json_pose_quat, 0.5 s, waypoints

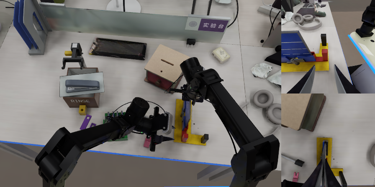R 393 -191 126, 26 -4 -97, -14 -99 0, 5. L 262 -116 81, -13 -89 -44, -99 14 0, 42. Camera 1 0 953, 44 0 -90, -1 -100 -1
{"right": {"position": [0.393, -0.191, 0.126], "rotation": [0.009, 0.989, -0.067, 0.131], "gripper": 0.005}, "left": {"position": [0.262, -0.116, 0.081], "rotation": [0.400, 0.556, -0.641, 0.346], "gripper": 0.042}}

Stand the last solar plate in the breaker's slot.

{"right": {"position": [0.392, -0.193, 0.109], "rotation": [0.014, 0.989, -0.071, 0.129], "gripper": 0.000}}
